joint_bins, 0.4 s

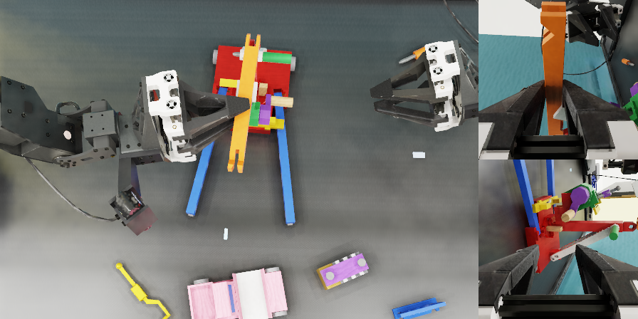R joints -54 -7 68 102 63 128, 125 -179 112, -12 94 -32, 11 33 94, 34. L joints 7 7 51 -3 -59 89, 72 4 200, 17 -98 1, -6 -2 -100, 13. Camera -149 -10 780, 27 2 -96, 3 -100 -1

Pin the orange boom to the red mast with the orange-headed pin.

128 128 128 128 128 128 153 127 126 127 124 129 131 0
